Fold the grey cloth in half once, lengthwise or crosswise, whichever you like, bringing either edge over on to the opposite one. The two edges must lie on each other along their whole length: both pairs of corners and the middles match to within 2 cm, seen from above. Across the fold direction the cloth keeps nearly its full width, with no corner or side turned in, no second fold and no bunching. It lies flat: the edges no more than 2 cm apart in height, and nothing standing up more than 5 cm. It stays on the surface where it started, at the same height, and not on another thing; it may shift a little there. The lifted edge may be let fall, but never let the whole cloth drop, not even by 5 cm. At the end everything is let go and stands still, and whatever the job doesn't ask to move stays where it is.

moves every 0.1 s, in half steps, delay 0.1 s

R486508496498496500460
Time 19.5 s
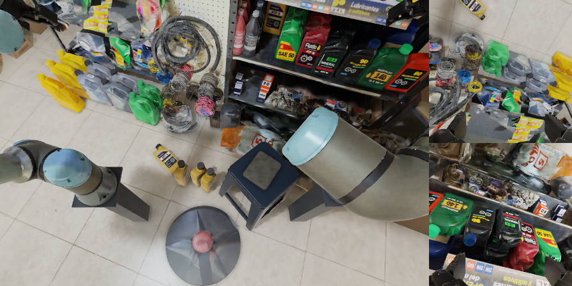C563 R639620410502587548400502502087 L370623412499588547400499501087

R475516493496494497460
R446536485492486497460
R426548478491482495460
R402568467489476494469
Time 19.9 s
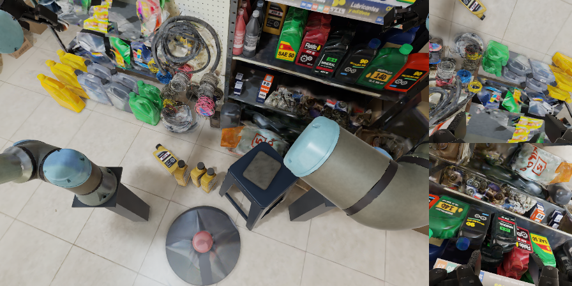C563 R633624408501589546400503496051 L370623412499588547400499501087

R391576457487474494480
R386586449487472494494
R388586445485470494500
R393590441485470492500
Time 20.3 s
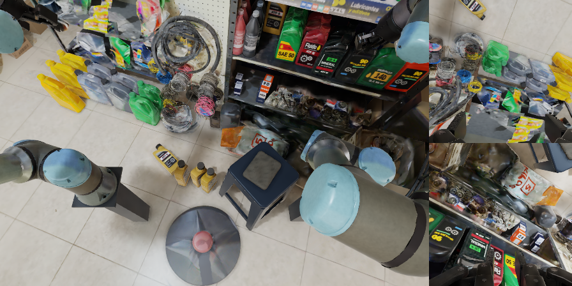C563 R613639400497592538402505480026 L370623411499588547400499501087

R395590438485472492500
R400592434487472492500
R402592431487472494500
R405592429487472494500
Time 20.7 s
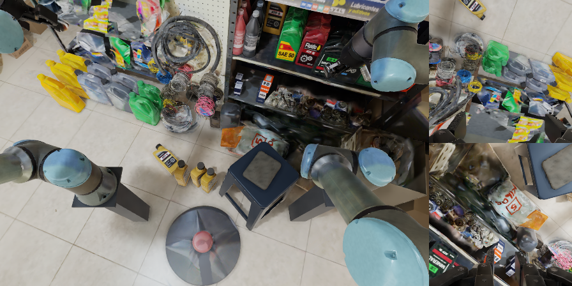C563 R594655389496596529408507462026 L370623411499588547400499501087

R405594427485472494500
R409596425485472492500
R413598424485470492500
R415600422485472492500
